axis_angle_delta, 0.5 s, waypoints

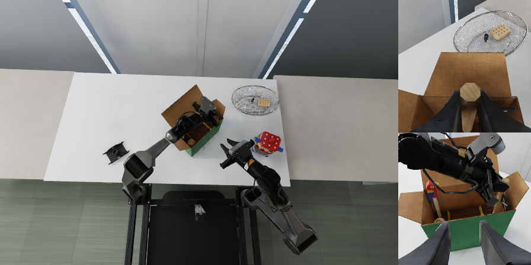R 205 -127 373, 68 56 -48, 63 -77 -1, 29. L 417 -84 253, 60 -56 -57, -68 -73 -1, 17. Camera 0 0 1108, 32 -2 -95, 3 -100 3

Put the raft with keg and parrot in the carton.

right position: 0.0 0.0 0.0; rotation: -0.78 0.49 -0.38 0.1; gripper: 3.0
left position: -0.1 -0.2 -3.2; rotation: -0.57 -0.62 -0.54 1.8; gripper: 0.0
